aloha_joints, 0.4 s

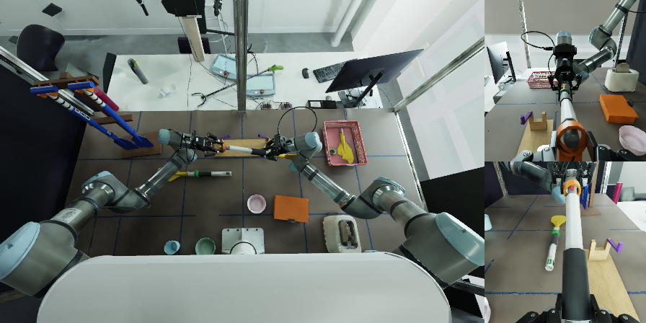R joints 52 -55 73 -9 140 8, 556 -128 220, 2 78 -63, 100 -3 -1, 37. L joints -55 -134 -62 -201 -140 -27, 560 109 306, -4 -92 -40, -100 4 1, 42. Camera 152 -4 1276, 32 0 -95, -2 -100 -1
[-0.960, -2.330, -1.085, -3.515, -2.435, -0.476, 0.49, 0.903, -0.968, 1.276, -0.159, 2.439, 0.135, 0.42]

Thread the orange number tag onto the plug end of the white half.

[-0.912, -2.377, -1.045, -3.475, -2.397, -0.433, 0.02, 0.903, -0.968, 1.276, -0.159, 2.439, 0.135, 0.00]
